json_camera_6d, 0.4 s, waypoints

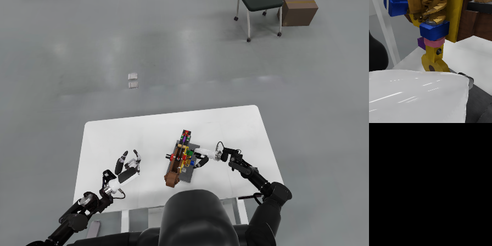R 32 214 1155, -79 62 2, -55 -71 44, 75, tips -63 118 188, -70 205 193, -55 135 143, -77 133 138, -98 136 136. L -226 120 875, 0 -100 -9, 89 -4 46, 23, tips 25 136 191, 30 177 202, 30 137 150, 52 135 148, 72 138 148. Camera 1229, -2 -50 -87
{"right": {"position": [0.032, 0.214, 1.155], "rotation": [-0.285, -0.333, -0.899, -0.548, -0.712, 0.438], "gripper": 0.075, "thumb": [-0.063, 0.118, 0.188], "index": [-0.070, 0.205, 0.193], "middle": [-0.055, 0.135, 0.143], "ring": [-0.077, 0.133, 0.138], "little": [-0.098, 0.136, 0.136]}, "left": {"position": [-0.226, 0.120, 0.875], "rotation": [0.461, 0.082, -0.883, 0.887, -0.043, 0.459], "gripper": 0.023, "thumb": [0.025, 0.136, 0.191], "index": [0.030, 0.177, 0.202], "middle": [0.030, 0.137, 0.150], "ring": [0.052, 0.135, 0.148], "little": [0.072, 0.138, 0.148]}}

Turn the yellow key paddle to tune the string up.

{"right": {"position": [0.022, 0.208, 1.152], "rotation": [-0.283, -0.126, -0.951, -0.808, -0.503, 0.307], "gripper": 0.080, "thumb": [-0.063, 0.118, 0.188], "index": [-0.070, 0.205, 0.193], "middle": [-0.055, 0.135, 0.143], "ring": [-0.077, 0.133, 0.138], "little": [-0.098, 0.136, 0.136]}, "left": {"position": [-0.226, 0.119, 0.875], "rotation": [0.460, 0.083, -0.884, 0.888, -0.042, 0.458], "gripper": 0.026, "thumb": [0.024, 0.137, 0.190], "index": [0.030, 0.177, 0.202], "middle": [0.030, 0.137, 0.150], "ring": [0.052, 0.135, 0.148], "little": [0.072, 0.138, 0.148]}}
